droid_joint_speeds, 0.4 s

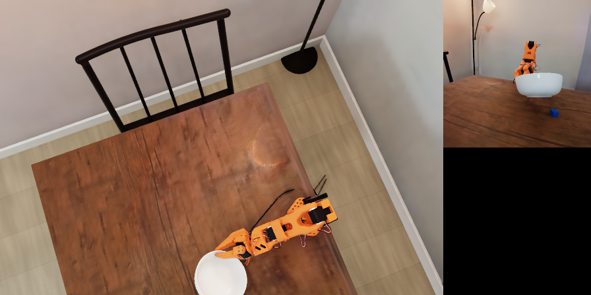R joints -2 -25 74 -31 64, 248 13 109, 95 1 -31, -13 -89 -44, 4. Camera 229 -25 1198, -8 -20 -98, -93 36 0

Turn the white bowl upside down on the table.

[-0.04, 0.09, 0.01, -0.11, -1.10, 1.00]
